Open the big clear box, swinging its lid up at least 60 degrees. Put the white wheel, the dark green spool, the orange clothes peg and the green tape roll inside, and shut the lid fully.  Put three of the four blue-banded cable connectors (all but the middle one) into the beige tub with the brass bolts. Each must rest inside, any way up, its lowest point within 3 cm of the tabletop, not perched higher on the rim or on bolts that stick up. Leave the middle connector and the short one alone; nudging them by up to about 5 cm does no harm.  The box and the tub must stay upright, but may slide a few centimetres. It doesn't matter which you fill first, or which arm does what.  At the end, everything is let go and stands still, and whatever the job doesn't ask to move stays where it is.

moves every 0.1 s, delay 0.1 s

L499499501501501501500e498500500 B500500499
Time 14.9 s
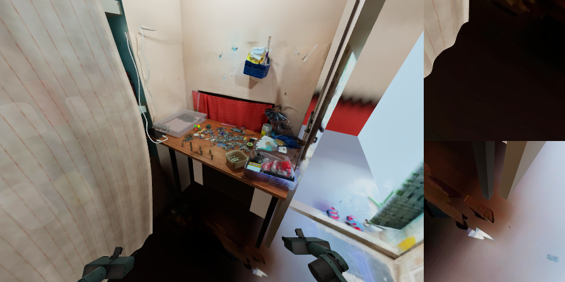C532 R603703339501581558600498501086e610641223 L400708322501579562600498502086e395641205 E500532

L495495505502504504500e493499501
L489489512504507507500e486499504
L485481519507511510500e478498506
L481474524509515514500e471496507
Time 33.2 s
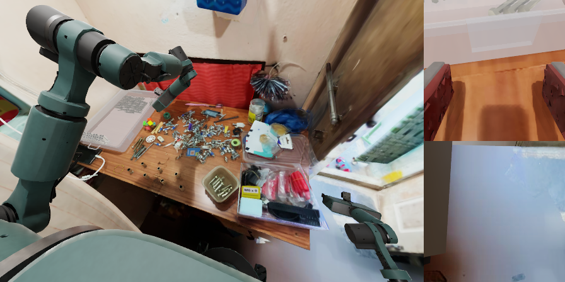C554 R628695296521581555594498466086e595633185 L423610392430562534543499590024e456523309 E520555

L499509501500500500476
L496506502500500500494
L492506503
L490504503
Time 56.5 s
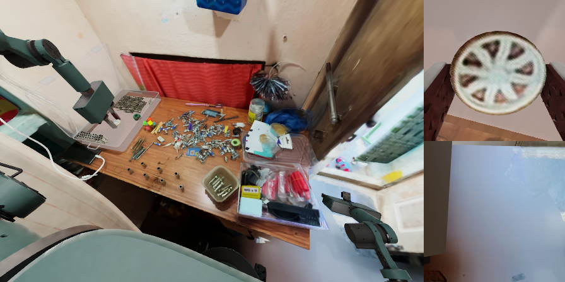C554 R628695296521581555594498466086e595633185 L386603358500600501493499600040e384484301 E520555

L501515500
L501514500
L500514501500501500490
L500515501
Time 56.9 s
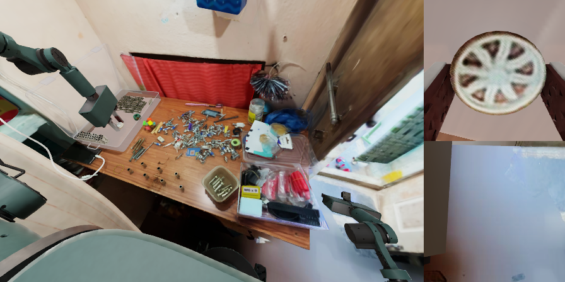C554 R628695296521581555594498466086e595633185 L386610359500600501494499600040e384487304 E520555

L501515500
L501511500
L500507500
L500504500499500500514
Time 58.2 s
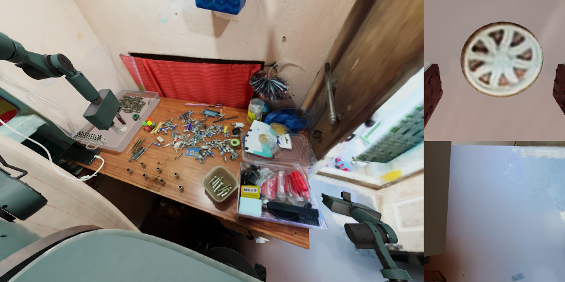C554 R628695296521581555594498466086e595633185 L387610359500600501495499600052e384487304 E520555

L500471501
L512471500500500500528
L524471500500500500528
L516484500500500500514
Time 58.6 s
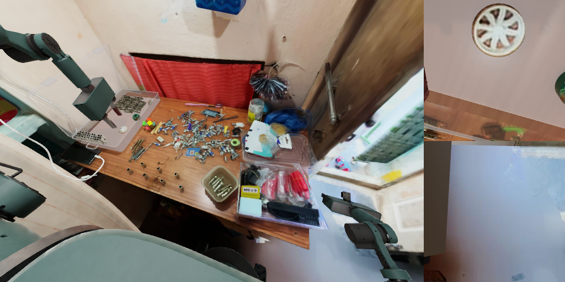C554 R628695296521581555594498466086e595633185 L391597358500600501494499600079e386483299 E520555

L504496501
hold
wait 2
L509501501501504500500e506500501
L532503505501513501500e519501505
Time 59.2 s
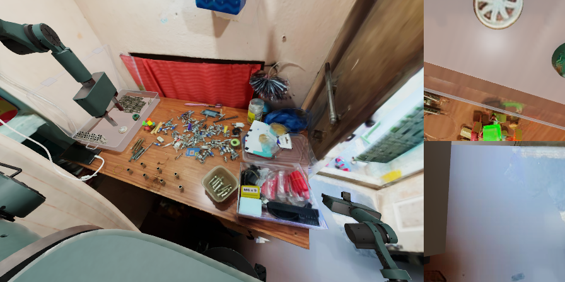C554 R628695296521581555594498466086e595633185 L394596359500600502496498600080e391482299 E520555

L558508506501523501500e532504510
L571514500500528500500e539507512
L567517493498526500500e536508511
L545514492498517500500e525507508
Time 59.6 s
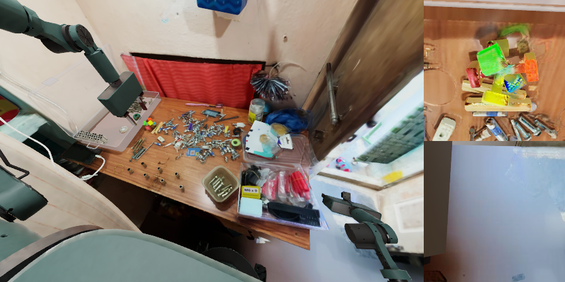C554 R628695296521581555594498466086e595633185 L418599360501600502528498596080e401483301 E520555

L518507496499507500500e510503503
L504502499
hold
hold
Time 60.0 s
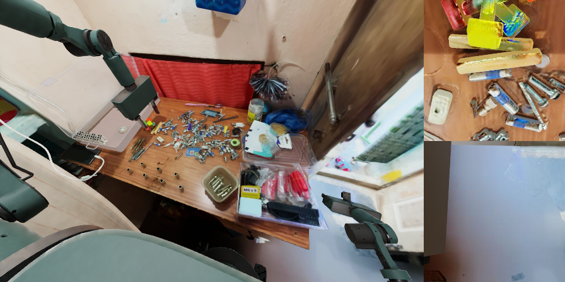C554 R628695296521581555594498466086e595633185 L426602358501600501538499592080e407485304 E520555

hold
L501510500e504504505
L502530499e509511513
L501534498e510514515
L500518498e505507508
L500504499
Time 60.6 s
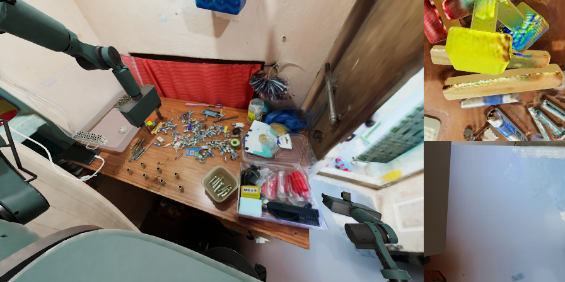C554 R628695296521581555594498466086e595633185 L426612358501600501539499592080e409488307 E520555

hold
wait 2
L500502500
L500503500
L500503501
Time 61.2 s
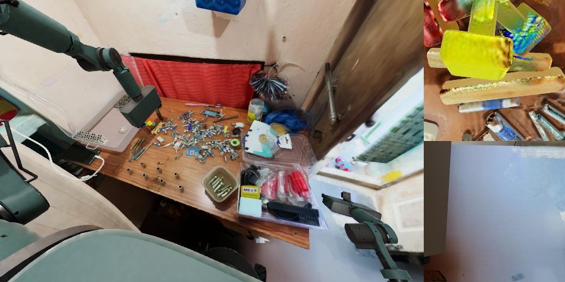C554 R628695296521581555594498466086e595633185 L426612358501600501539499592080e409488307 E520555

L500502501
L500503500
L500503499
L500503500
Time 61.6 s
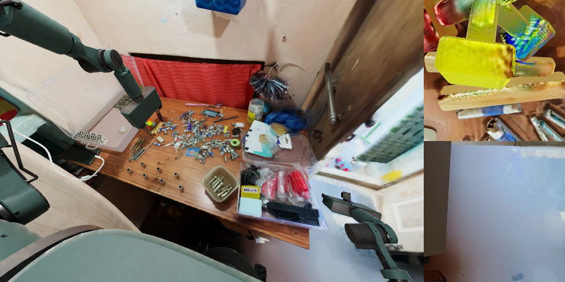C554 R628695296521581555594498466086e595633185 L426613358501600501539499592080e409489308 E520555

L500503500
L500503499
L500503500
L500503500
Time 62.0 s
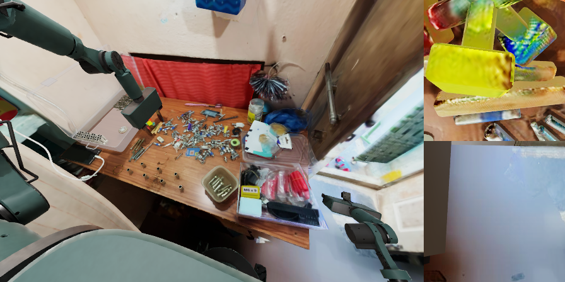C554 R628695296521581555594498466086e595633185 L426615358501600501539499592080e409489308 E520555

L500503500
hold
hold
hold
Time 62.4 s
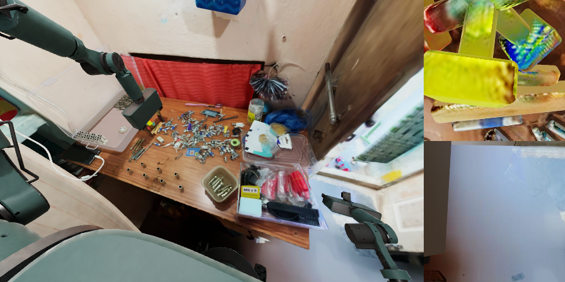C554 R628695296521581555594498466086e595633185 L426615358501600501539499592080e409490309 E520555

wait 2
L500500500500500501460
L500501500500500501460
L500501500500500500460
L500500500500500500460
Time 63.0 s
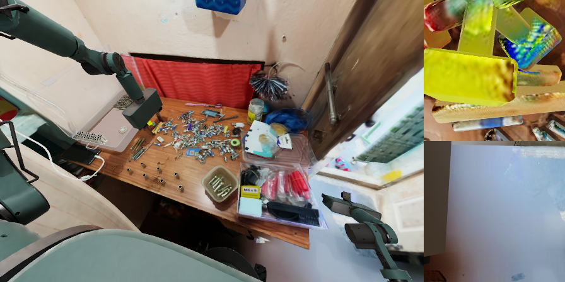C554 R628695296521581555594498466086e595633185 L426615358500600501539499592068e410490309 E520555

L500500500500500500460
L501495499
L503490499
L505470499
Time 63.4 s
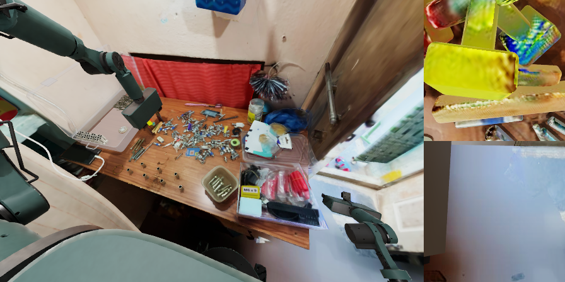C554 R628695296521581555594498466086e595633185 L426614358500600501539499592068e409488307 E520555

L507452498
L491453504
L475461509
L482480506
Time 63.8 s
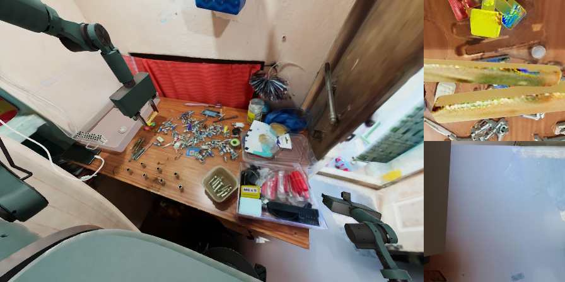C554 R628695296521581555594498466086e595633185 L423595358501600500539499592068e408482300 E520555

L496495502
hold
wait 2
L494502503500494500490e499501502
L478506510500479499490e496505508
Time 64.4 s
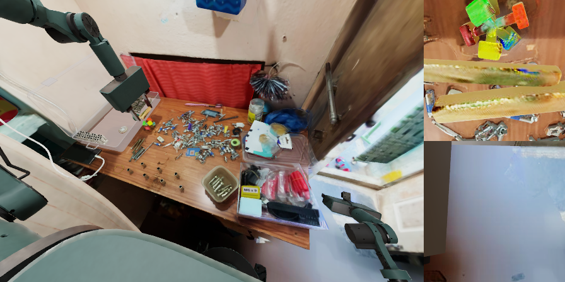C554 R628695296521581555594498466086e595633185 L421594360501600501536499593068e405482300 E520555

L460512517499464499490e492509515
L447516519499454499490e490513519
L441518516500453500490e489513519
L446515512500460501490e490512516
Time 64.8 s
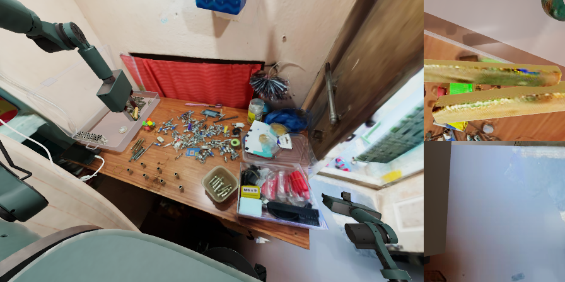C554 R628695296521581555594498466086e595633185 L400600367501600501473499596068e403485305 E520555

L465510506500474501490e493508510
L487504502500490501490e497503504
L498501500
hold
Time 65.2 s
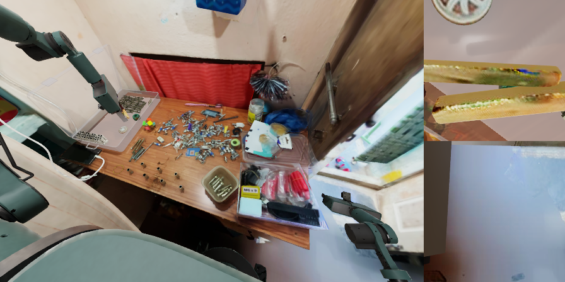C554 R628695296521581555594498466086e595633185 L391602369500600501452499588068e400488308 E520555

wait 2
L500506501
L500512500
L500515500
L500515500
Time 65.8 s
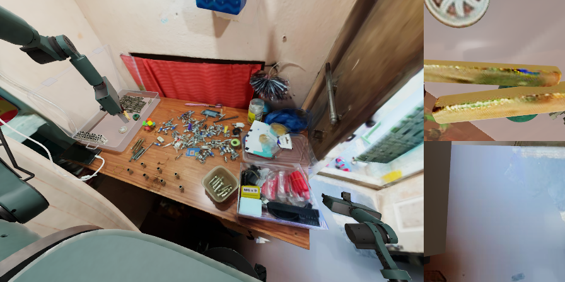C554 R628695296521581555594498466086e595633185 L391606369499600501452499588068e400489310 E520555

L500514500500500499490
L500514500
L500511500
L500507499
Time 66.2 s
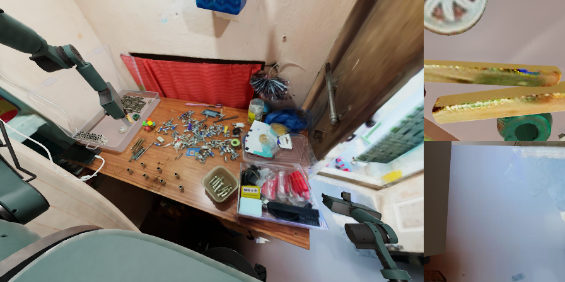C554 R628695296521581555594498466086e595633185 L391612369500600501452499588068e399492312 E520555

L500506500
L500504500499501500514
L500502500499501500511
L500500500500500500507
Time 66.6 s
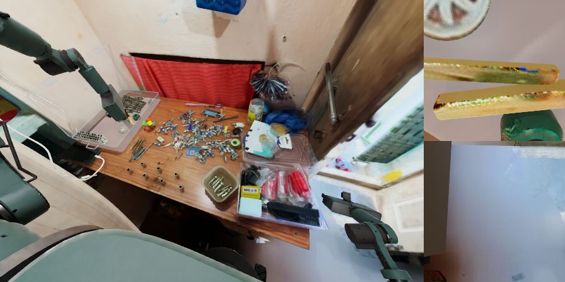C554 R628695296521581555594498466086e595633185 L391613369501600500452500588076e398493313 E520555

hold
hold
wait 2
L500488500
L500476500
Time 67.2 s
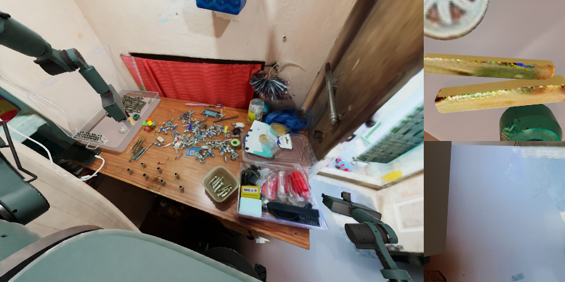C554 R628695296521581555594498466086e595633185 L391612368501600500452500588080e399492312 E520555

L500473501
L500475500
L511474498500500500460
L523472496500500500460
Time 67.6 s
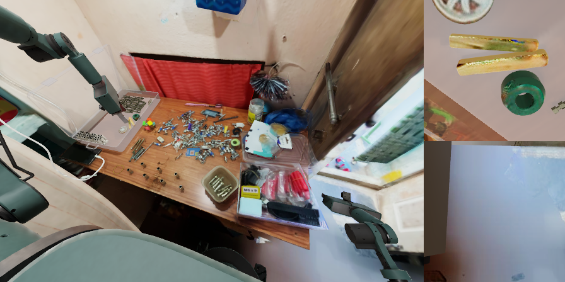C554 R628695296521581555594498466086e595633185 L392601368501600500452500588065e400488308 E520555

L516483497500500500460
L504495499500500500470
L500500500500500500483
L500500500500500500494
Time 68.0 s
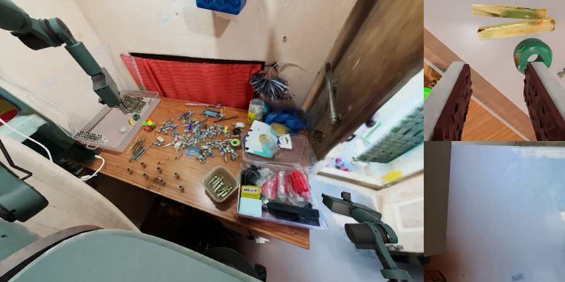C554 R628695296521581555594498466086e595633185 L397596368501600501453500588020e404485305 E520555

hold
hold
hold
L504500500501499500500e503499499
L514500501501497500500e508499498
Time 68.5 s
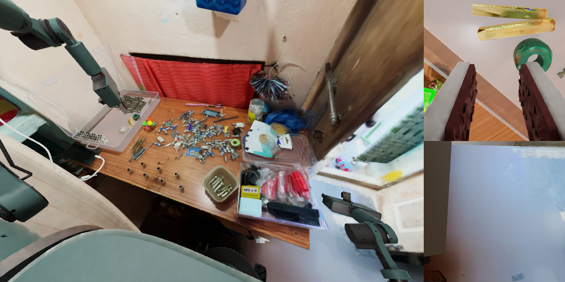C554 R628695296521581555594498466086e595633185 L397596367501600501452500588019e405485305 E520555

L528499502501494500500e515500498
L540500501501492500500e522500497
L549502499501490500500e526501496
L555505495501489500500e529502495
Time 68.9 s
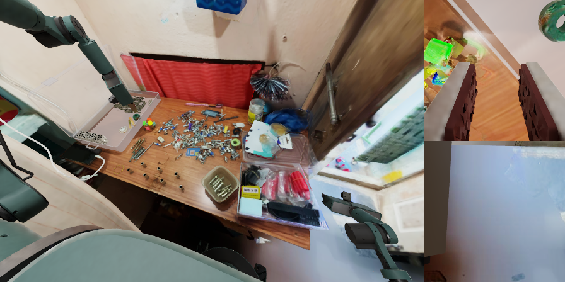C554 R628695296521581555594498466086e595633185 L413596368501600503441499581019e412485303 E520555

L556508490500489500500e530503494
L554510485499489501500e529504494
L549511483499490501500e526504494
L542511483499492500500e523504494
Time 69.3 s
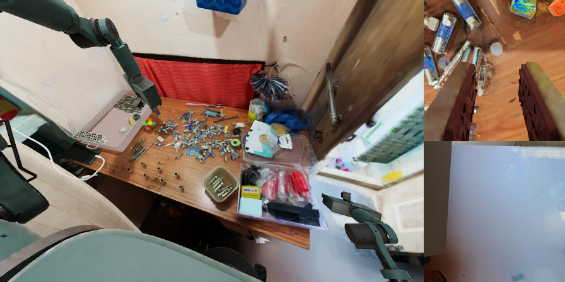C554 R628695296521581555594498466086e595633185 L434599363500600502429499570019e422486301 E520555

L531509485499494500500e517504495
L518506490499496500500e510503498
L506503496e504502500
hold
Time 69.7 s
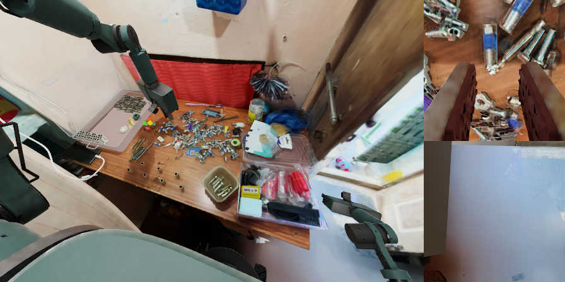C554 R628695296521581555594498466086e595633185 L445602358501600501423500564019e429487299 E520555

hold
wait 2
L501511500e498504507
L502530500500497500500e492512518
L503534498499496500500e491514521
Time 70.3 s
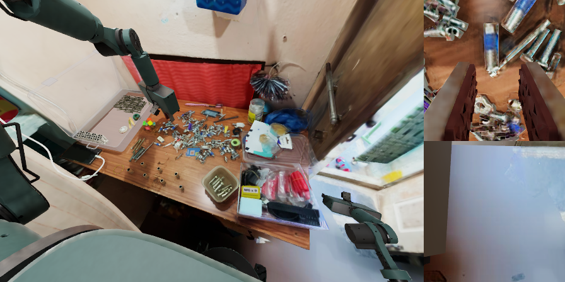C554 R628695296521581555594498466086e595633185 L446607358500600501422500562019e428489301 E520555

L502518498e495508511
L500504499
hold
hold
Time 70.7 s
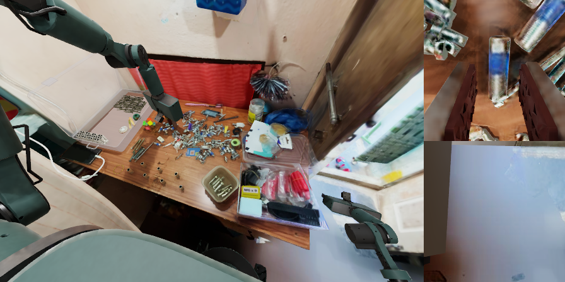C554 R628695296521581555594498466086e595633185 L446612357500600500421500561019e427491305 E520555

hold
L500502501
L501502501501499500500
L501502501
L501502500
L500502500
L500502500
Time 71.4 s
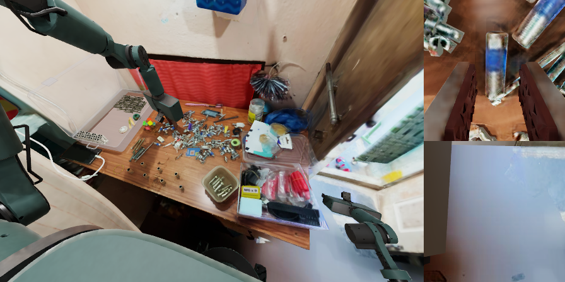C554 R628695296521581555594498466086e595633185 L446613358500600501421500561019e427492305 E520555

L500503500
L500503500
L500503500
L500503500
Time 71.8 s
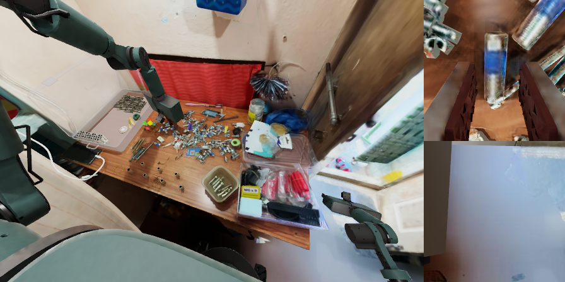C554 R628695296521581555594498466086e595633185 L446614358500600501421499561019e427492306 E520555

L500503500
L500503500
L500503499
hold
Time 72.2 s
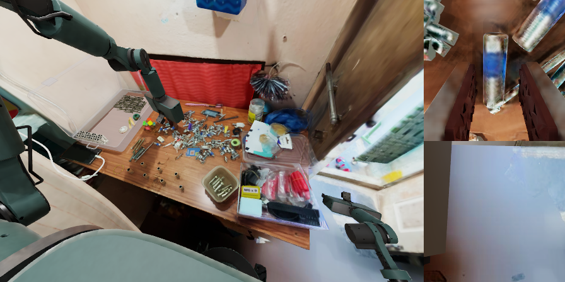C554 R628695296521581555594498466086e595633185 L446615358500600501421499561019e427492306 E520555

hold
hold
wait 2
L500500500500500501482
L500500500500500501482
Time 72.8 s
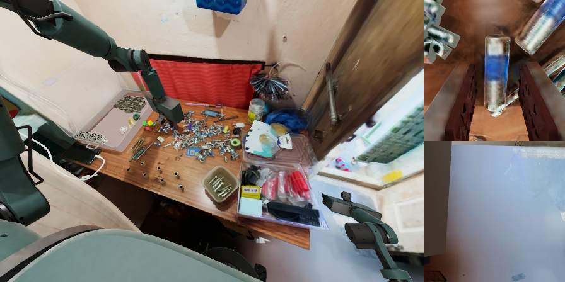C554 R628695296521581555594498466086e595633185 L446615358500600501421499561010e427493306 E520555

L500500500500500500492
L499501500500500500492
L500500500500500500492
L500495501
L500490500
L500474500
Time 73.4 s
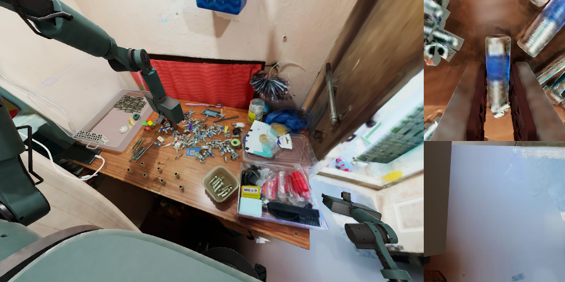C554 R628695296521581555594498466086e595633185 L446614357500600501421500561009e427491304 E520555

L500460501
L508459490
L516463478
L511479485
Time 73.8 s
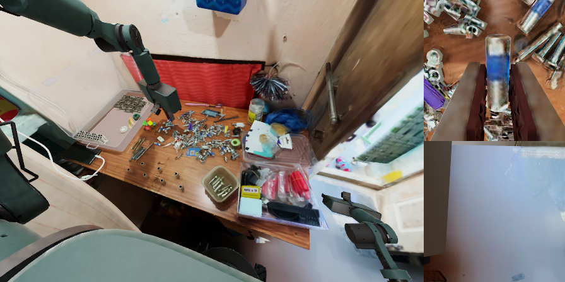C554 R628695296521581555594498466086e595633185 L449597353500600501421499561009e427485297 E520555

L503494497
hold
hold
L505500497e501500498
L520497490501502499492e505498493
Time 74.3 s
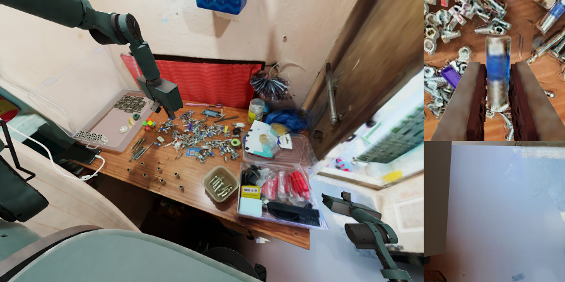C554 R628695296521581555594498466086e595633185 L451596351500600501421500561009e428483292 E520555

L539495479502504498492e510496486
L553494467502506498492e514496479
L560496454502507499492e516496475
L561498442501508499492e517497472
